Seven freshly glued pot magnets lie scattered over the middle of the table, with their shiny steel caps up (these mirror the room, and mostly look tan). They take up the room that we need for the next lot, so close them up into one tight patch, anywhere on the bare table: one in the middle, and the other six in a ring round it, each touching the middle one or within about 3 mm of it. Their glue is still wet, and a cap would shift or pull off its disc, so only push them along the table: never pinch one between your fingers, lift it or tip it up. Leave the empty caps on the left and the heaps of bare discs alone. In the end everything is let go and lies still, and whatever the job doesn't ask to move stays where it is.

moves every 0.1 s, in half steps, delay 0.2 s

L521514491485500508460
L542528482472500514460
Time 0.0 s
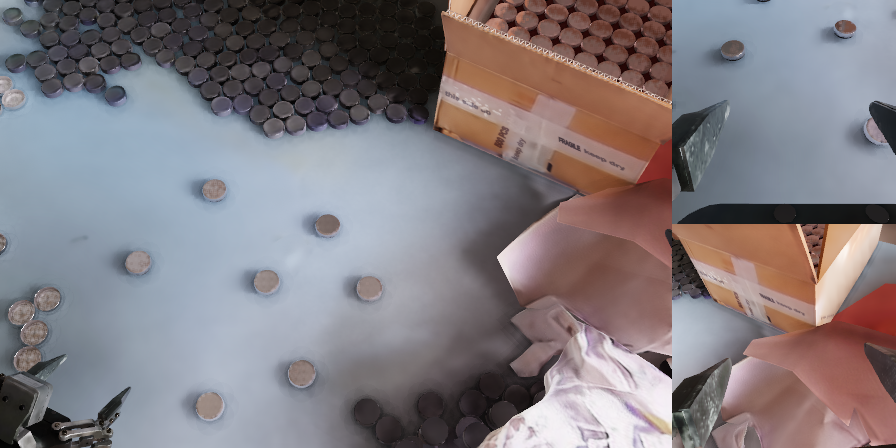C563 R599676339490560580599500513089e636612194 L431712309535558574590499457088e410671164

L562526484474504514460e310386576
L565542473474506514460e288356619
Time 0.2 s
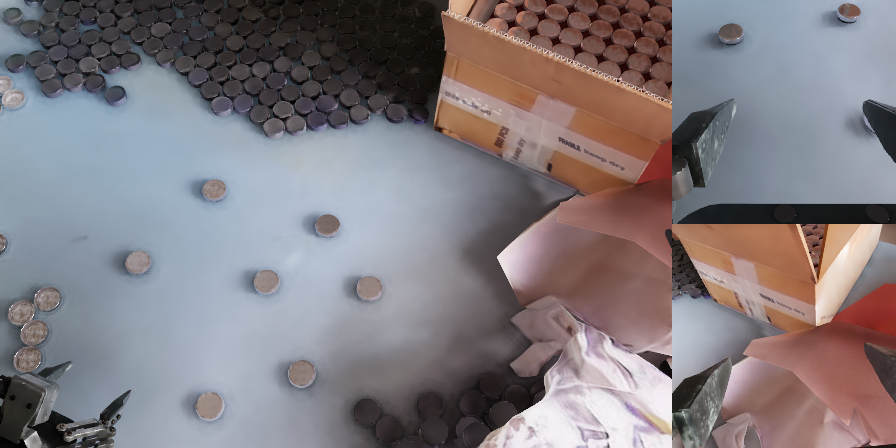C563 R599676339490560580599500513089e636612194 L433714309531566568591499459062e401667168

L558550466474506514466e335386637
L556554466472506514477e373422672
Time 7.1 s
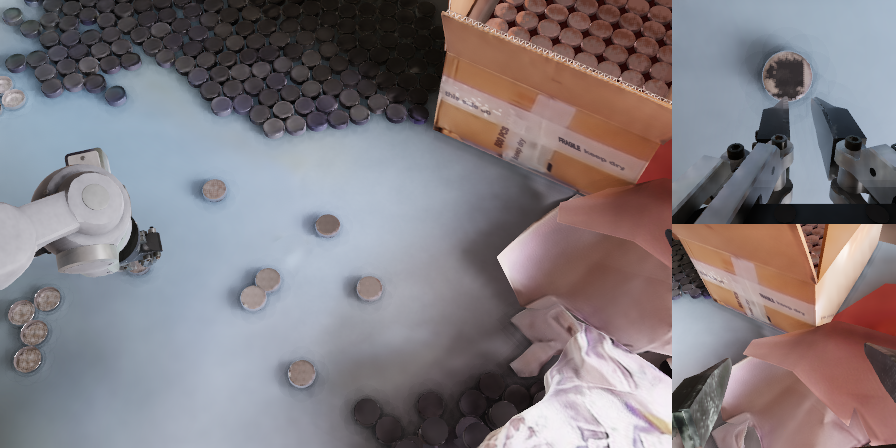C563 R599676339490560580599500513089e636612194 L430736354492597524595500532016e375627280

L479506511500464500500e505524505
L479504511500464502500e507528505
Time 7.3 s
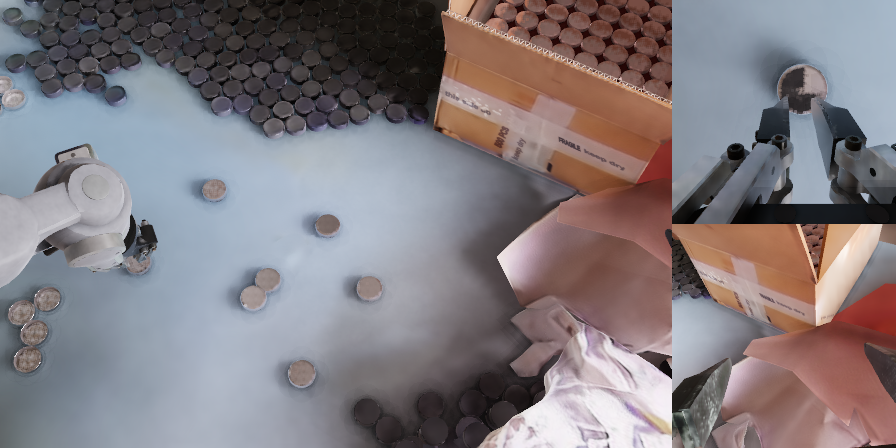C563 R599676339490560580599500513089e636612194 L427737355489597523590499544016e375628281

L487504508500464500500
L487502508500464500500
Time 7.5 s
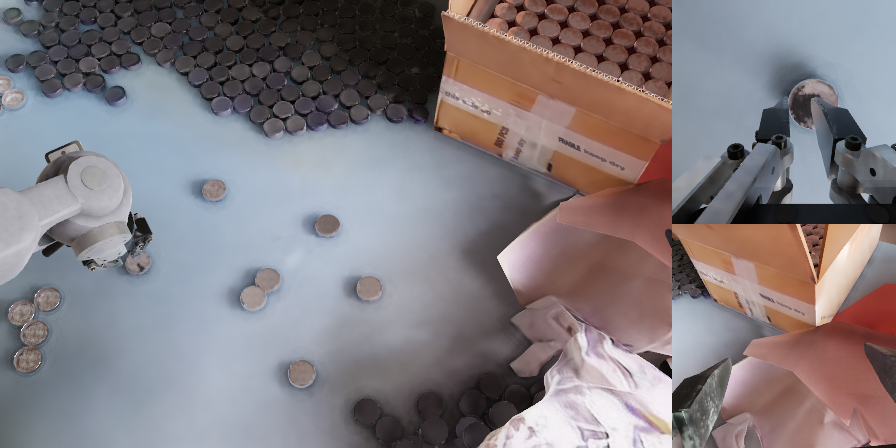C563 R599676339490560580599500513089e636612194 L425737356486597522583500556016e376630281

L487502508500464500500
L489504506500464500500
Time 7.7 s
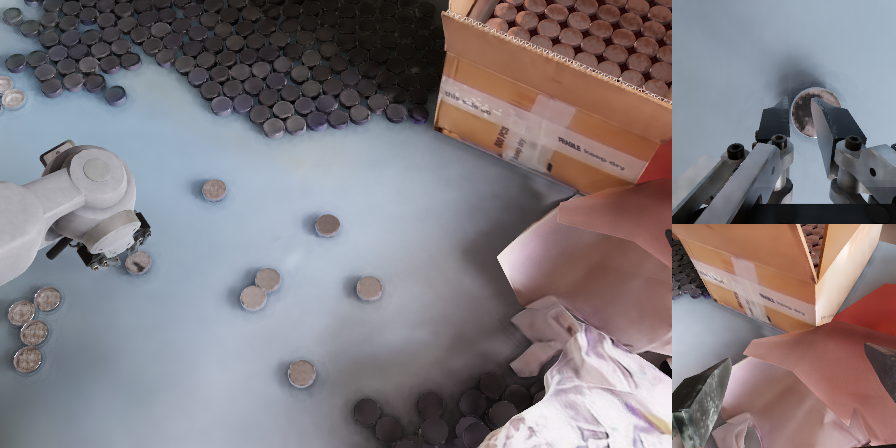C563 R599676339490560580599500513089e636612194 L423737357483597520575500567016e377631282

L494502503500480500500e506524501
L496502503500480500500e506528501
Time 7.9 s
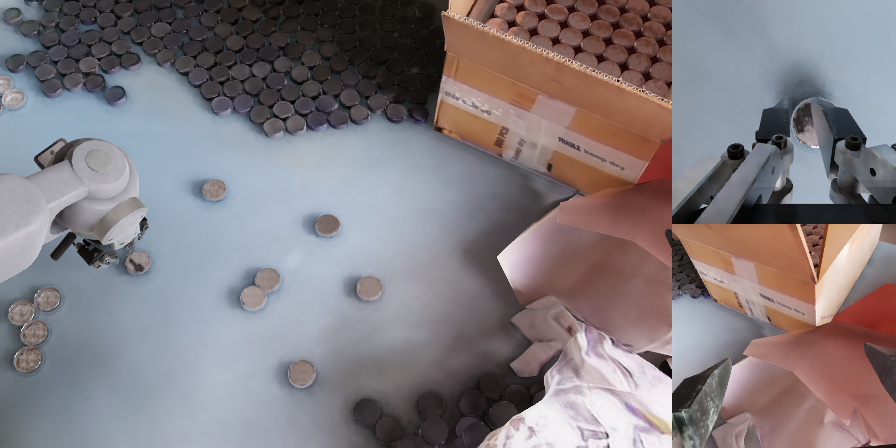C563 R599676339490560580599500513089e636612194 L422738358481597517565499576016e378632283

L494502503500470500500
L495502505500464500500
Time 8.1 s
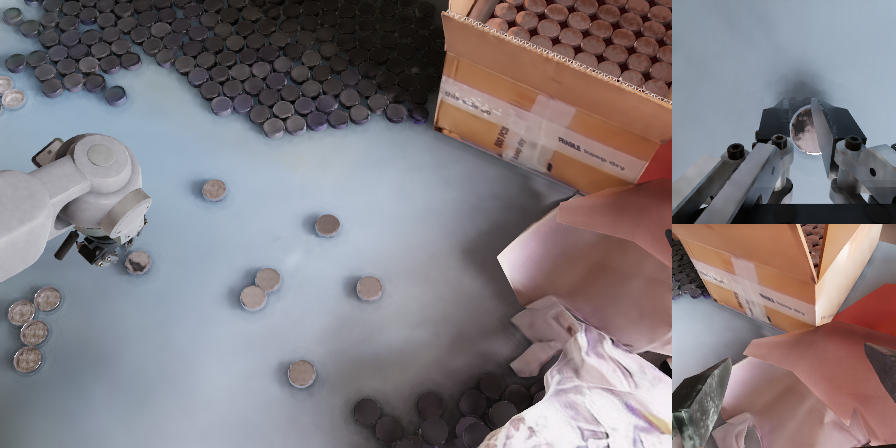C563 R599676339490560580599500513089e636612194 L422738358480597516560499580016e379634284

L495500505500464500500
L494502503500464500500e513526508
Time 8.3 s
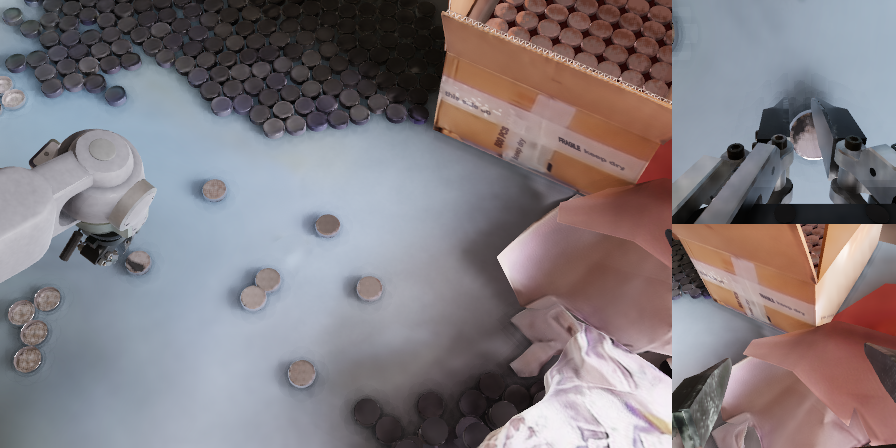C563 R599676339490560580599500513089e636612194 L421738358478597513549499587016e380636285

L496502503500464500500e515530508
L500502500498478500500
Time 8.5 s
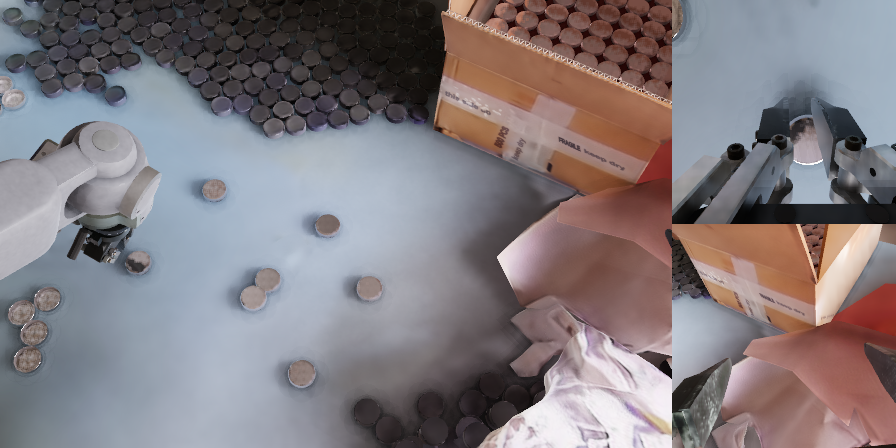C563 R599676339490560580599500513089e636612194 L420738358476596510537499593016e381638286

L500500502500494500500
hold
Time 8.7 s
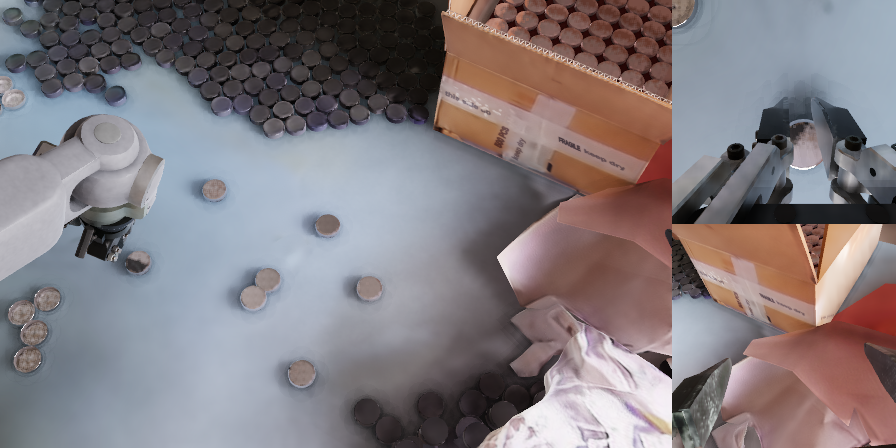C563 R599676339490560580599500513089e636612194 L420738358475597507528500596016e382640286

hold
hold
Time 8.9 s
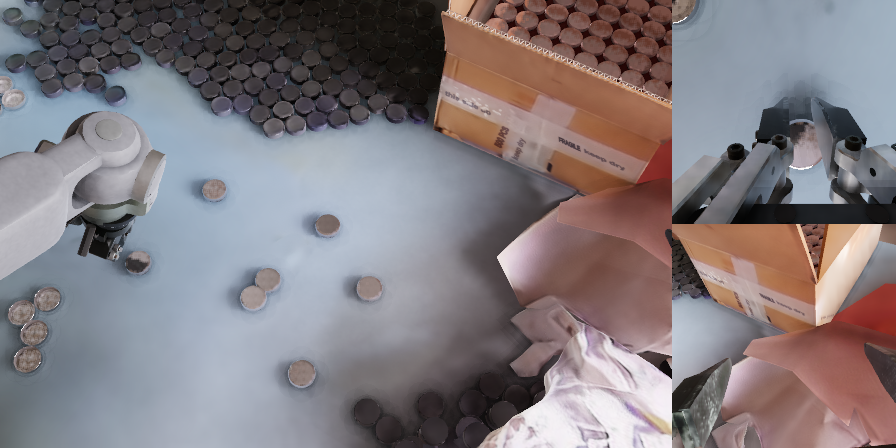C563 R599676339490560580599500513089e636612194 L420738358475597508528500596016e382640286

hold
L504514497500496500500
L508528497500492500500
L518524496498494500500
L524510497
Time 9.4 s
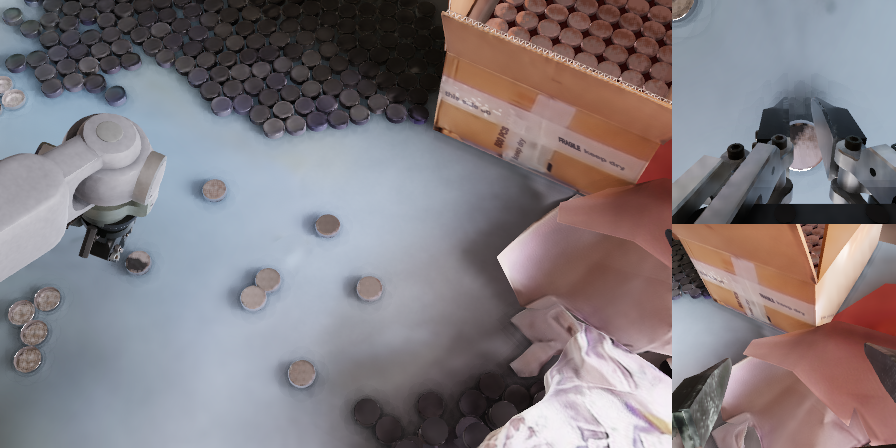C563 R599676339490560580599500513089e636612194 L421740358475597507525499597016e383641287

L538502499e517522510
L548500498500502500500e522526511
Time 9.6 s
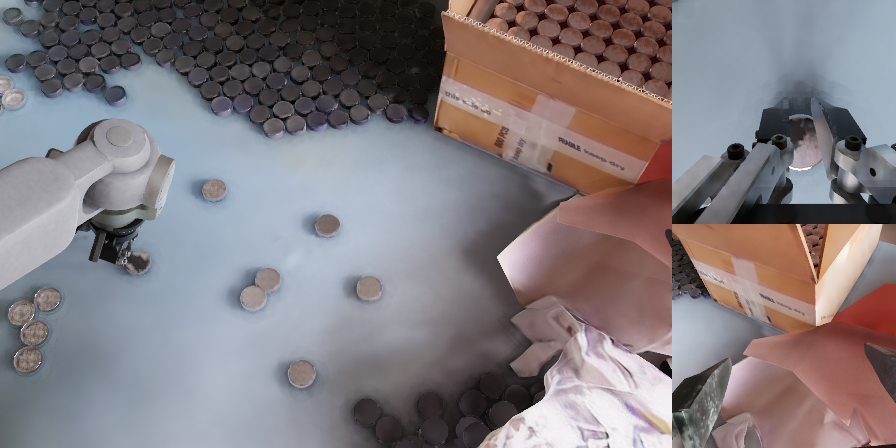C563 R599676339490560580599500513089e636612194 L423742358475597507524500597016e385643288

L560502496500504498500
L558500496500506500500
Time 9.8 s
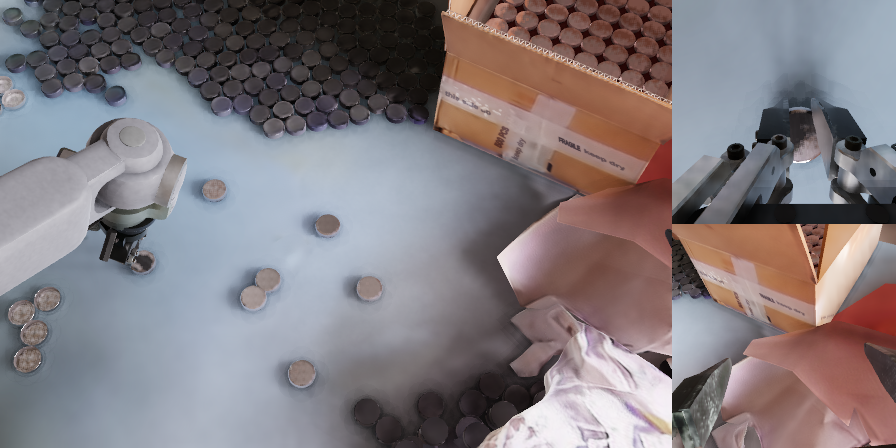C563 R599676339490560580599500513089e636612194 L427742358475597507525500597016e387644289

L558500496500506500500
L558500496500506500500
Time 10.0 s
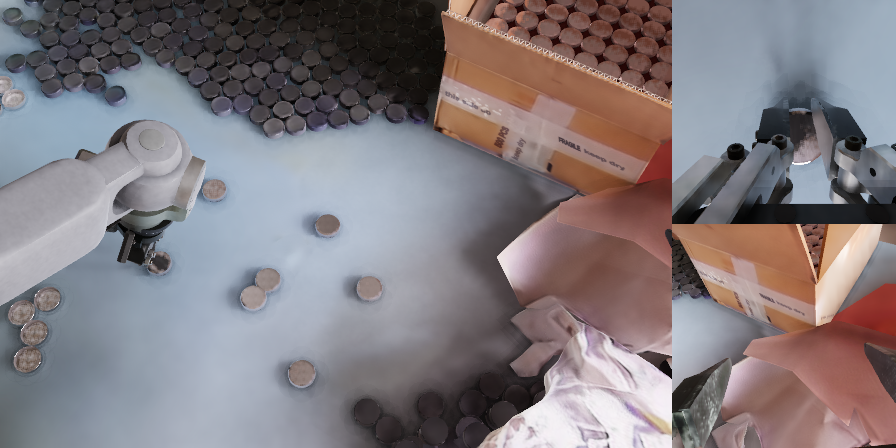C563 R599676339490560580599500513089e636612194 L433742358475597507526499596016e389646291

L556500495498506500500
L558500494498508500500
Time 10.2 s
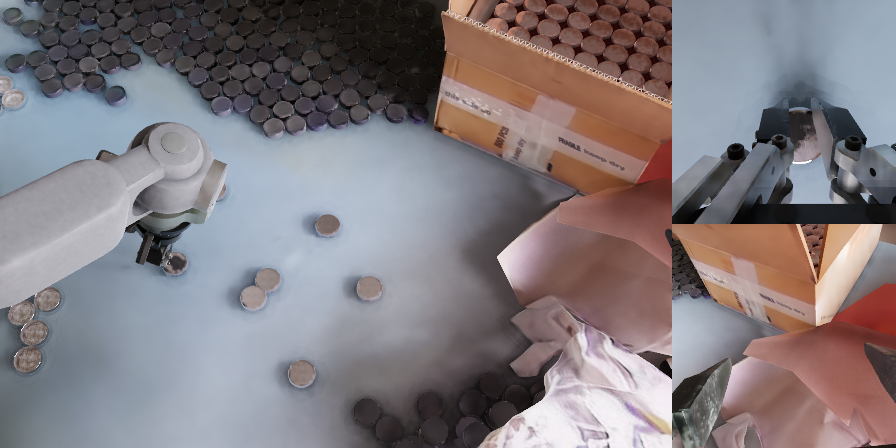C563 R599676339490560580599500513089e636612194 L439742358475597508528499596016e392647293

L552500495500508500500
L548500494500508500500
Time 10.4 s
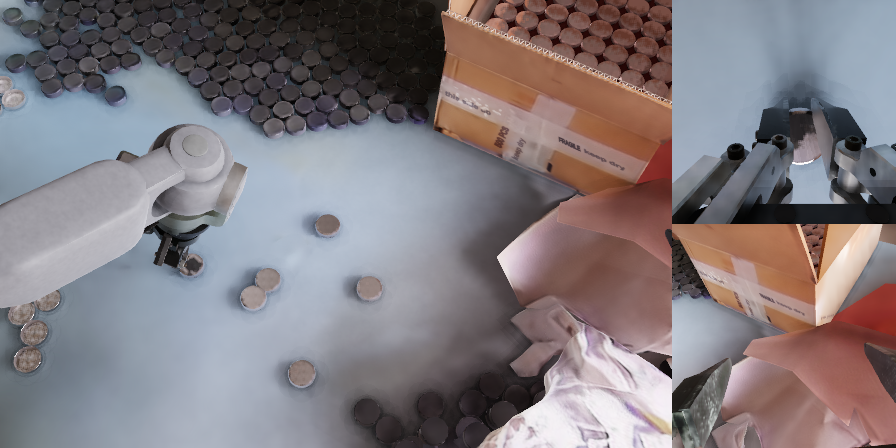C563 R599676339490560580599500513089e636612194 L445742357476597508531500595016e395647295

L543498492500510500500
L543498490500510500500
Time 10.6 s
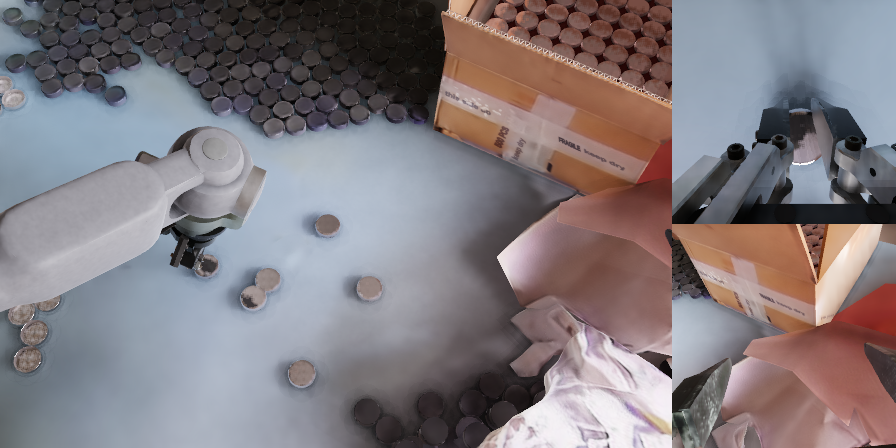C563 R599676339490560580599500513089e636612194 L449742357476597509533500594016e397648297

L537500491500510500500
L533500490500510502500
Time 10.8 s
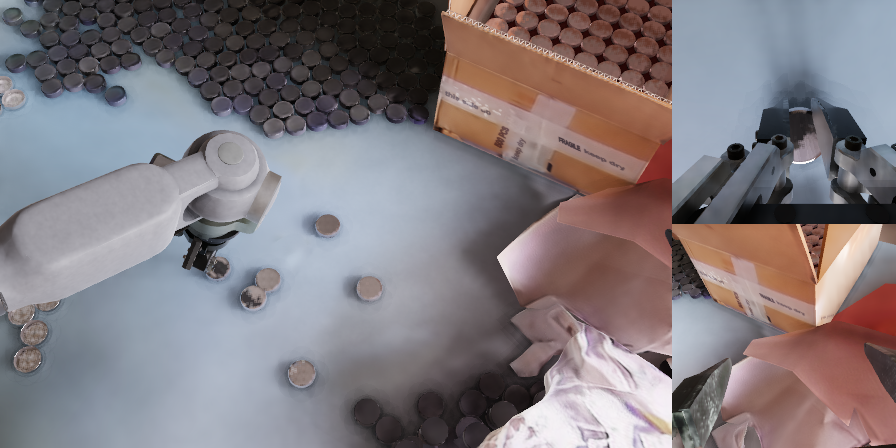C563 R599676339490560580599500513089e636612194 L454742356476597510536499593016e399648298

L527500492500510502500
L525500491498510500500
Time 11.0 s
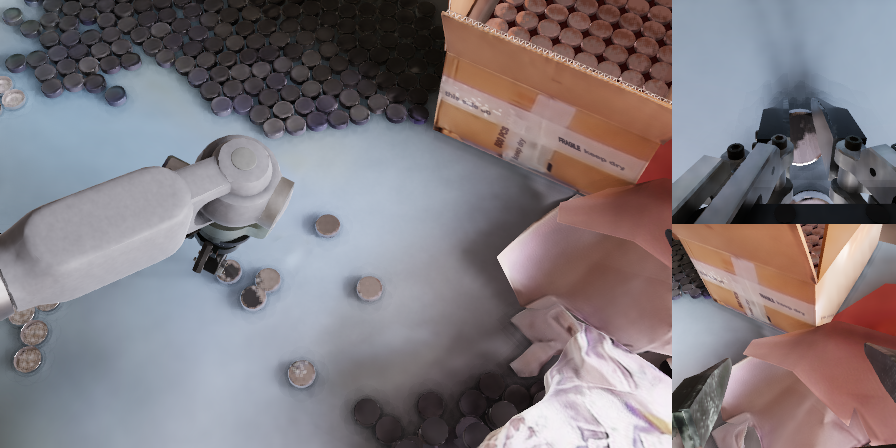C563 R599676339490560580599500513089e636612194 L457742355476597511539499592016e401648299

L519500493498510500500
L517500494500510500500
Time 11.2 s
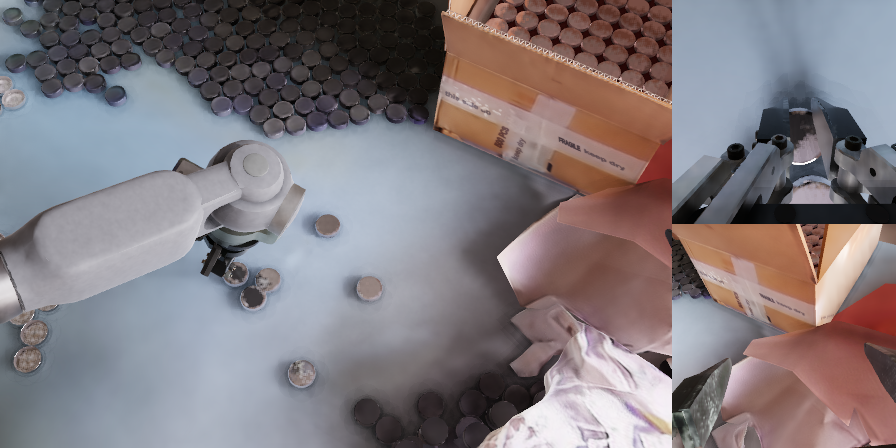C563 R599676339490560580599500513089e636612194 L459742354477597511542500591016e402648300

L513500494500508500500
L509500495
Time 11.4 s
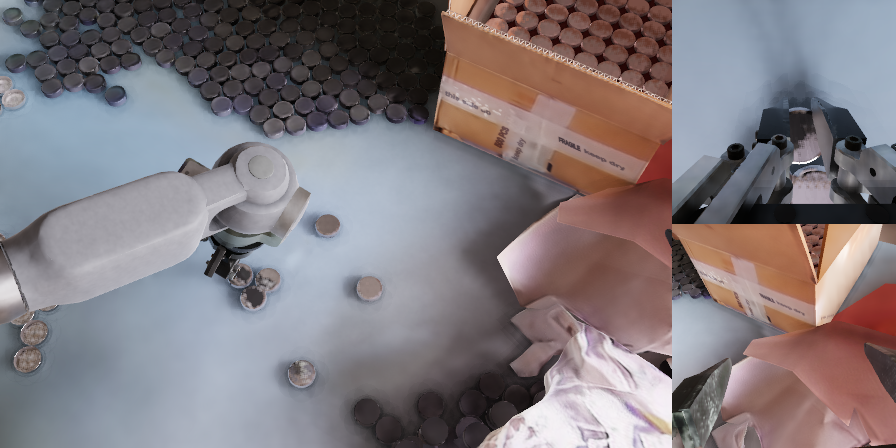C563 R599676339490560580599500513089e636612194 L461742354477597512545500589016e402648300

L506500497e503486508
L506500499500504500500e503484508
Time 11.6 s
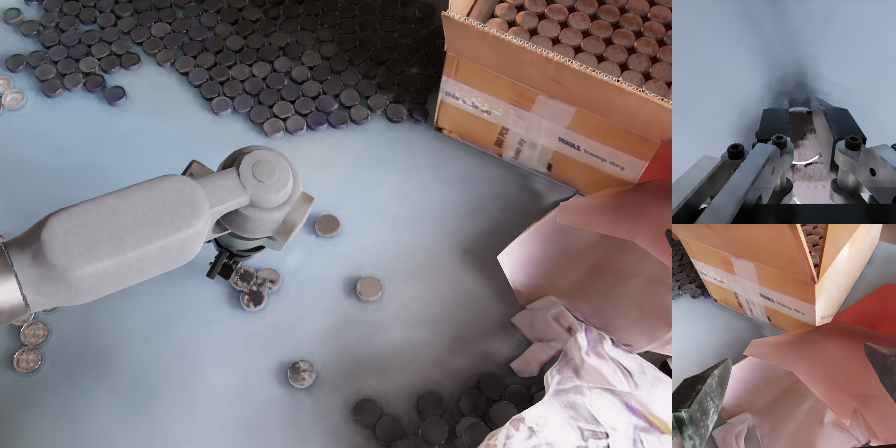C563 R599676339490560580599500513089e636612194 L462742353477597512546500589016e403648300

L498498502
L492498503
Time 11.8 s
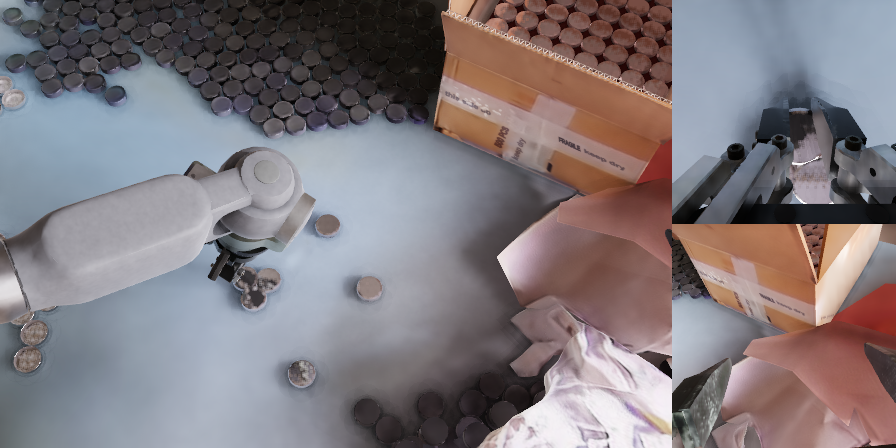C563 R599676339490560580599500513089e636612194 L462742353477597512547500588016e403647301

L485478508
L479460511
